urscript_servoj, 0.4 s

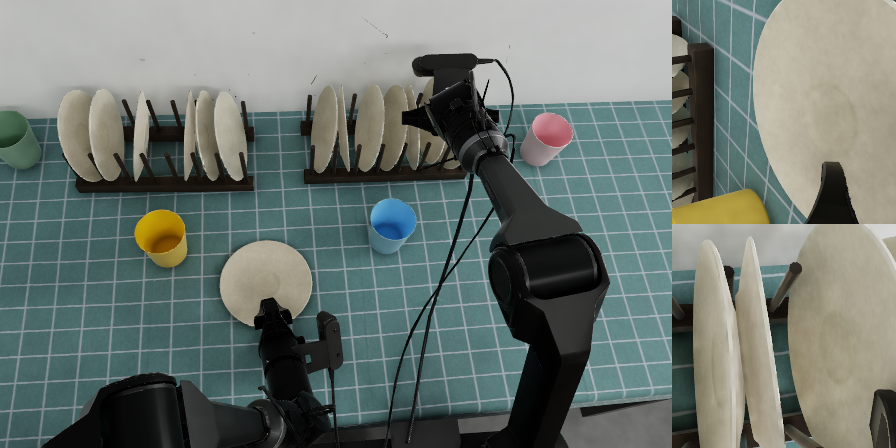R joints 8 118 -96 -26 43 27, 529 -295 159, 52 -25 -82, -14 -97 20, 4. L joints -78 124 -59 73 60 -57, 243 3 29, 78 14 -61, -60 -12 -79, 46. Camera -1 -6 910, 42 -11 -90, -7 -99 9
servoj([0.1383, 2.0593, -1.6690, -0.4514, 0.7544, 0.4658]) # right
rq_move(245) # right
servoj([-1.3661, 2.1716, -1.0356, 1.2805, 1.0555, -1.0002]) # left
rq_move(138) # left

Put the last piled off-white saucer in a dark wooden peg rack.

servoj([0.1280, 2.0823, -1.6508, -0.4449, 0.7232, 0.4673]) # right
rq_move(255) # right
servoj([-1.3431, 2.1688, -1.0306, 1.3086, 1.0265, -0.9908]) # left
rq_move(136) # left
